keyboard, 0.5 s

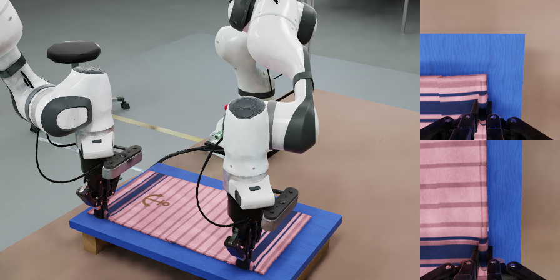R -258 788 1313, 0 100 0, -52 0 -86, 12. L 73 787 1111, 0 100 1, -51 1 -86, 12. Camera 892, 0 42 91, 100 0 0

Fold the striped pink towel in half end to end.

R> r26 s3 x12 L> d1 r25 s4 k1 j1 x12
